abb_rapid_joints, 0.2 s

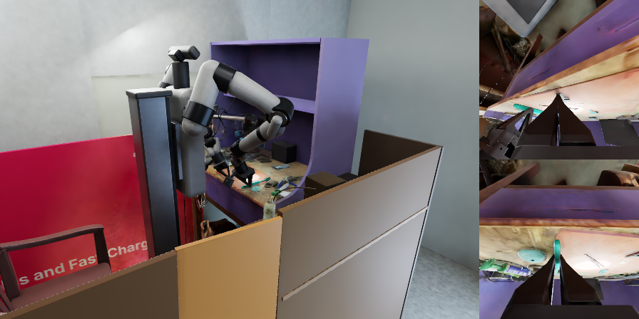R joints -62 28 -113 -112 -71 24 -61, 298 -10 17, 45 -1 -89, 1 100 -1, 7. L joints -55 65 -102 -119 -114 -15 -22, 266 122 19, 34 -30 -89, 61 79 -4, 0. Camera -506 -1025 613, 56 76 -34, 81 -59 0
T_ROB_R: MoveAbsJ [-62.1,27.8,-113.0,-112.5,-70.7,23.7,-61.4], vmax, fine, tool0;
T_ROB_R: g_MoveTo 7.3;
T_ROB_L: MoveAbsJ [-54.5,64.9,-101.7,-119.3,-114.0,-15.0,-21.9], vmax, fine, tool0;
T_ROB_L: g_MoveTo 0.0;

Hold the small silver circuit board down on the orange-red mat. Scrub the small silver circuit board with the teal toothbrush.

T_ROB_R: MoveAbsJ [-63.5,29.2,-113.0,-114.4,-70.7,23.2,-61.7], vmax, fine, tool0;
T_ROB_R: g_MoveTo 0.0;
T_ROB_L: MoveAbsJ [-54.0,64.4,-101.6,-118.8,-114.1,-14.8,-22.6], vmax, fine, tool0;
